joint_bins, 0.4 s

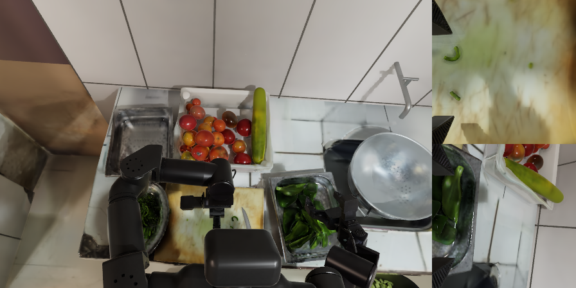R joints 20 -9 -30 -154 10 68 52, 381 -336 150, 80 21 -56, 26 -97 2, 103. L joints -88 20 -100 -107 -72 -81 -28, 299 50 31, 0 1 -100, 99 10 0, 103. Camera 4 47 1186, 48 2 -88, 7 -100 2

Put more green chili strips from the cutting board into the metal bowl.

128 128 128 128 128 128 128 255 127 124 116 129 121 141 135 236
